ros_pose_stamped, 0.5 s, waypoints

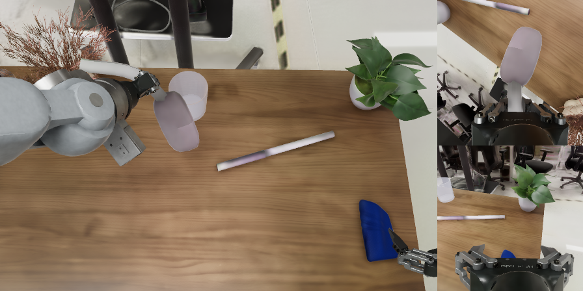R 298 -334 161, 79 23 -57, 26 -96 -3, 102. L 525 159 259, 61 -19 -77, -35 80 -48, 25. Camera 93 27 996, 39 1 -92, 2 -100 0
right_pose: {position: {x: 0.2980, y: -0.3343, z: 0.1615}, orientation: {x: -0.880, y: -0.111, z: -0.456, w: 0.074}}
right_gripper: {position: 0.1018}
left_pose: {position: {x: 0.5251, y: 0.1593, z: 0.2592}, orientation: {x: -0.255, y: 0.905, z: -0.187, w: 0.284}}
left_gripper: {position: 0.0254}

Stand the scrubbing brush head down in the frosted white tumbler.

left_pose: {position: {x: 0.6161, y: 0.1301, z: 0.2822}, orientation: {x: -0.107, y: 0.871, z: -0.166, w: 0.450}}
left_gripper: {position: 0.0000}
